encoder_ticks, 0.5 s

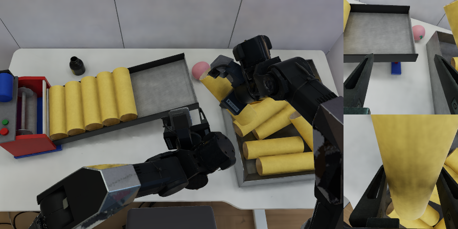R joints 21 116 -98 49 6 -26, 384 -167 215, 37 23 -90, 73 -67 13, 54. L joints -65 127 -87 3 61 -54, 330 -46 216, 94 5 -33, 13 -97 23, 77. Camera -7 3 863, 47 -2 -88, -2 -100 1
2291,3366,931,2601,2112,1748,54,1304,3497,1057,2077,2745,1435,77

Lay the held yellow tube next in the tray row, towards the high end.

2301,3431,775,2688,2157,1950,42,1245,3571,916,2081,2814,1448,78
